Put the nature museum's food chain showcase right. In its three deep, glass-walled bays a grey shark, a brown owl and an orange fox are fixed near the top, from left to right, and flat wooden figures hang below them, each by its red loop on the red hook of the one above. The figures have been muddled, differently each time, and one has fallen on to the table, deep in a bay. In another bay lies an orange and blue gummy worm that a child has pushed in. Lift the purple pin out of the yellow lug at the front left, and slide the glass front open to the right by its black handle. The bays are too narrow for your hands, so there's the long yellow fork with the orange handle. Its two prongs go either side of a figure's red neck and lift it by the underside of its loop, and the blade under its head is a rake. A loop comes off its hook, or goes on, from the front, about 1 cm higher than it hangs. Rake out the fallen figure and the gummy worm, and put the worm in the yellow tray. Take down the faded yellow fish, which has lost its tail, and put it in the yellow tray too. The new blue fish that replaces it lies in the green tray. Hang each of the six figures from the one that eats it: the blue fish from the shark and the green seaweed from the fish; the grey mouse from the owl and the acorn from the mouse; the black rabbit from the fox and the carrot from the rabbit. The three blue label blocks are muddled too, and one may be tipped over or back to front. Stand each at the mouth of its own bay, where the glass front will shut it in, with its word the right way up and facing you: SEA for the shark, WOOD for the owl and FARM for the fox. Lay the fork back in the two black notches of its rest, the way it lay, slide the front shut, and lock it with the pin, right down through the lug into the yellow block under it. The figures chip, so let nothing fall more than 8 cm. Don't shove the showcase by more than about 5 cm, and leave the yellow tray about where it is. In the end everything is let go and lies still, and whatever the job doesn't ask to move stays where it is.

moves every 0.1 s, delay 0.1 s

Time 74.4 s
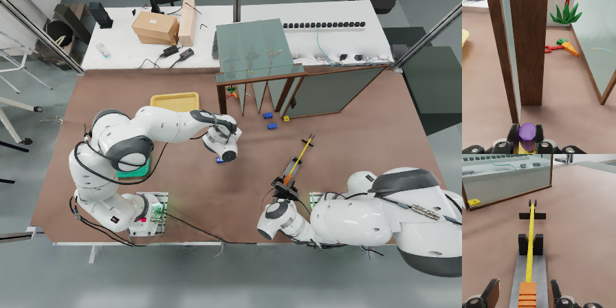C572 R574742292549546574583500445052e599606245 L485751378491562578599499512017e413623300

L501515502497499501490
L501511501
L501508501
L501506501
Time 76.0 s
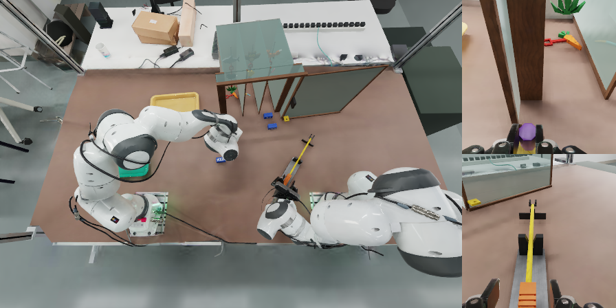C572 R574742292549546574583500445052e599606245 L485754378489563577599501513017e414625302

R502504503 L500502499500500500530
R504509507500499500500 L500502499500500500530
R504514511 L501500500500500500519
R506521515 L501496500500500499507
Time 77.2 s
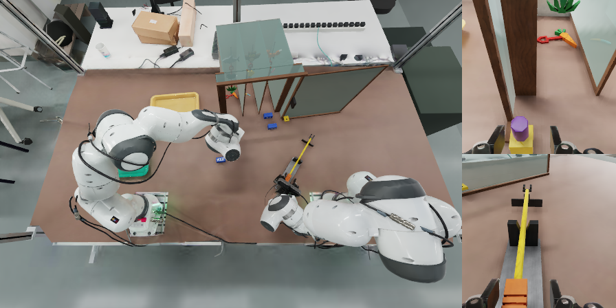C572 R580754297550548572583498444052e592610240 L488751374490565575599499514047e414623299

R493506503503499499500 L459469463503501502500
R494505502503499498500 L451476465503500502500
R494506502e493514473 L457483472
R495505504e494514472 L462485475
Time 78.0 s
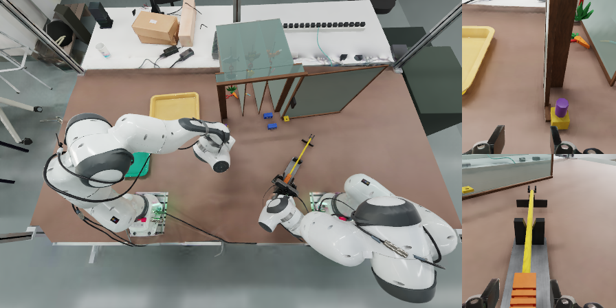C572 R578756298549545574583500445052e590616229 L475743361490564576599501512047e406611287

R502499499e509503481 L476489487
R501498499 L479489489
R503499499 L480490490
R505501499 L481490490
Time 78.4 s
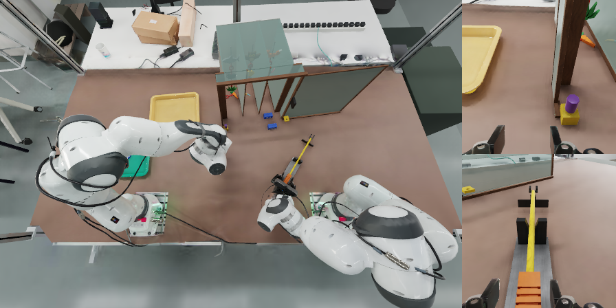C572 R577755298550545574583500445052e591617224 L471742358490564576599502512047e404609285

R506501500e507504485 L481491490
R505501501e507504484 L483491491
R502499501 L485491492
L488491494
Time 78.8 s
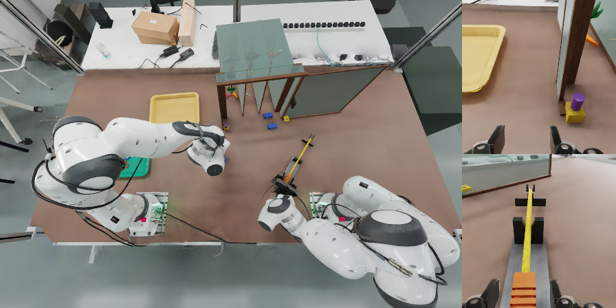C572 R578755298550546573583499444052e592618222 L469742357489564576599502512047e403607283

L489492495
L490492495
L490492495
L491493496
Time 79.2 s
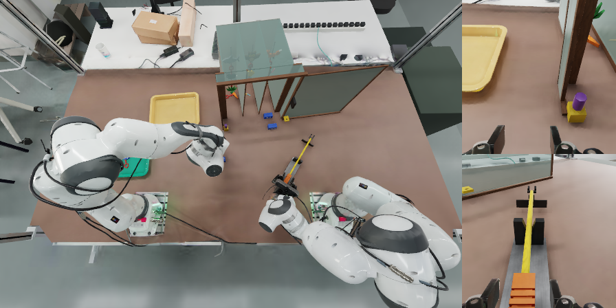C572 R578755298550545574583500444052e593619220 L468741356489564576599501513047e402607282

L493494497
L497496499
hold
L502500501
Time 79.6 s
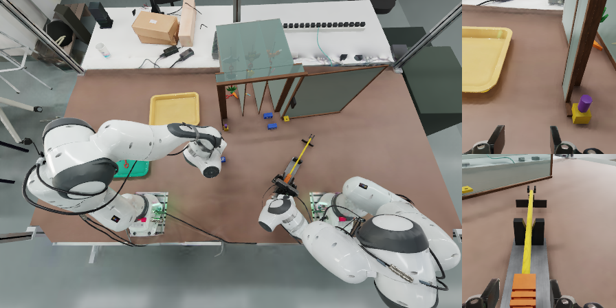C572 R578755298550545574583499444052e593619220 L465739355489563577599500514047e400605280

L503502501
L502502501
L502502501
L502502501
L502502501
L502502501
L502502501
L502502501
L502502501
L502502501
L502502501
L502502501
L502502502
L502502502
L502501502
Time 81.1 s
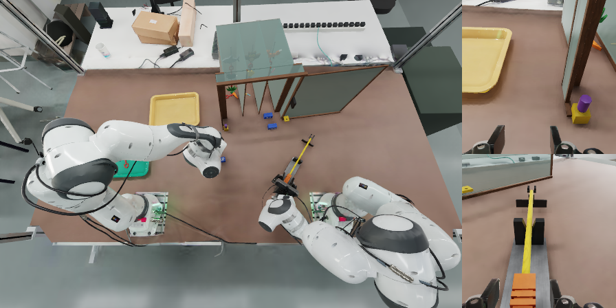C572 R578755298550545574583499444052e593619220 L466739355490563577599500513047e400605280

hold
hold
hold
hold
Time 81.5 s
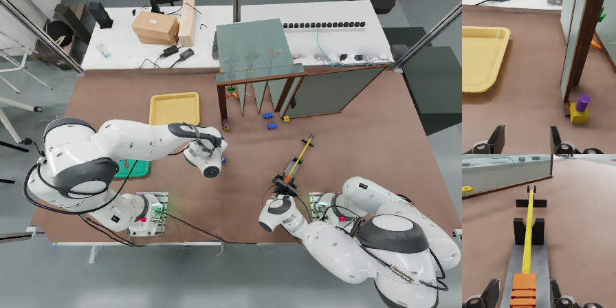C572 R578755298550545574583499444052e593619220 L466740355490563577599500513047e400606281

hold
L497499501499500502500
L495498502499500503500
L490496505497500506500
L485494507495500510500
Re504502492 L477491511492500515500
Re504503491 L472488513490499518500
L467484514489499521500
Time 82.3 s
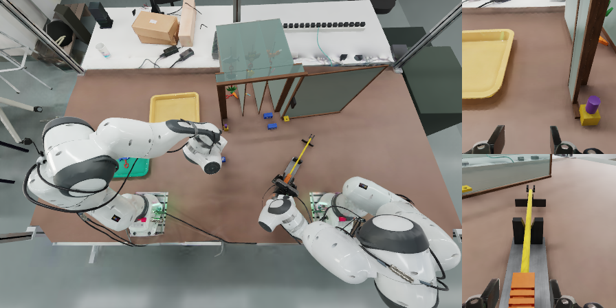C572 R578756297550546573583499444052e593619219 L463739358485566574599510512047e400606282

R500500503 L463480515488499523500
R501501504 L461478512486500523500
R502501504 L461478509485501523500
R502501504 L461478505483501521500
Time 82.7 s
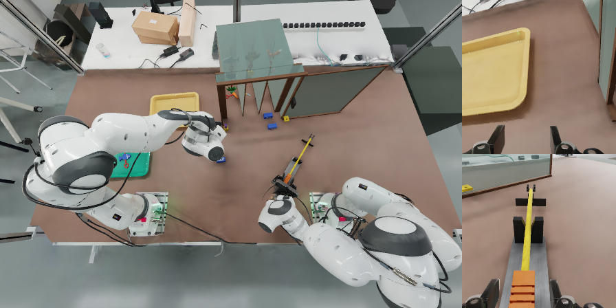C572 R578755297550546573583499444052e594619218 L453737364470569565594532509047e398605283

R501501503 L462479502482501520500
L463480498480502519500
L464481496478502518500
Re503501495 L466482493477502516500
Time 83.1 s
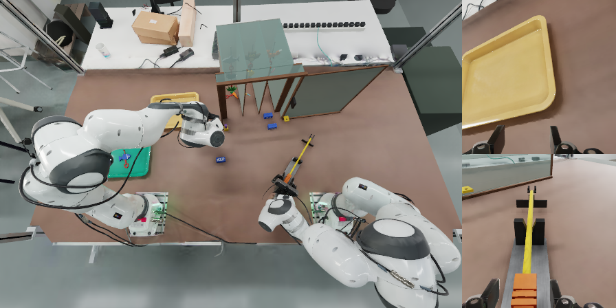C572 R578755298550545574583500444052e593620217 L442733367457572554586551500047e396605283

Re504500496 L467483491476503515500
L470484488475503513500
L472484486474503511500
L474485483473503509500
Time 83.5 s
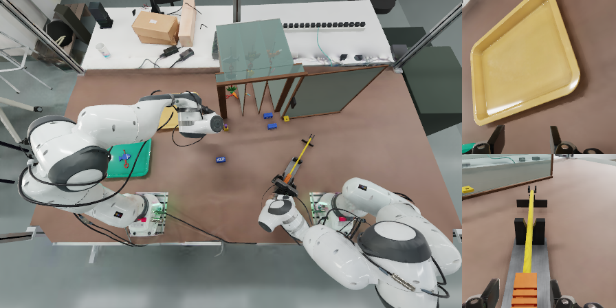C572 R578755298550545574583500444052e594620216 L433729367447575538577562484047e394604283

L476485481472504508500
L478487480472504506500
L480488478471504504500
L483489477471504502500
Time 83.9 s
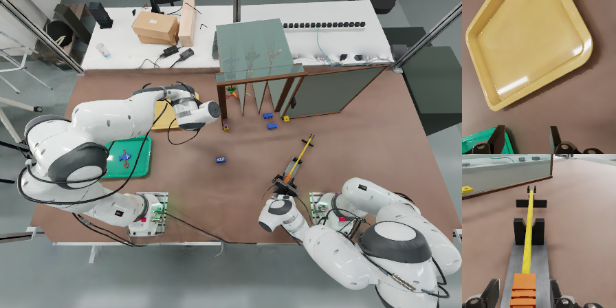C572 R578755298550545574583499444052e594620216 L424726364441578519570562463047e393604284

L486490477470505501500
L489491476470505499500
L492493475470505497500
L495496475470505495500
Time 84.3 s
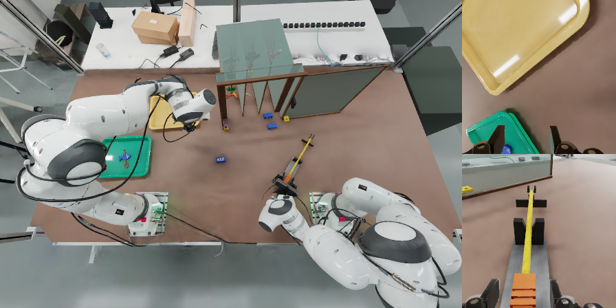C572 R578755298550545574583499444052e594620216 L418723360440580501566550444047e391605286

L497497475470505494500
L499498475470505492500
L502498474469505491500
L504498475470505489500
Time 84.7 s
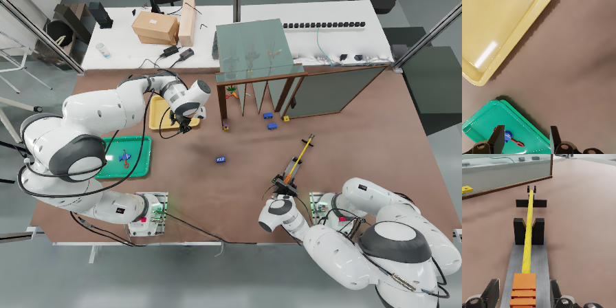C572 R578755298550545574583499444052e594620216 L415723356444581484564531430047e390605288

L506498475471505488500
L508499476471505486500
L510498476472505485500
L512498477473505483500
